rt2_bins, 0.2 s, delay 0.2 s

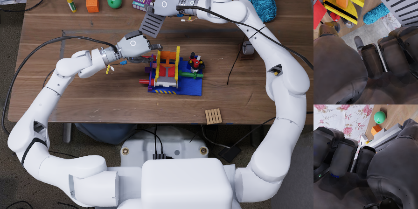R 683 23 297, 66 6 -75, -28 -90 -32, 76, tips -67 -126 231, -67 -217 231, -25 -142 130, -7 -151 124, 12 -154 121. L 514 47 236, 30 -49 -82, 53 -63 57, 36, tips -55 143 227, -55 188 228, -20 146 129, -1 148 123, 18 153 118. Camera -14 54 1279, 29 -1 -96, -2 -100 0

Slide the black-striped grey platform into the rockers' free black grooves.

0 124 119 127 113 129 136 167 128 128 128 128 128 128 128 128 128 128 128 128 128 128 128 128 128 128 128 128 128 153 128 128 128 128 128 128 128 128 128 128 128 128 128 128 128
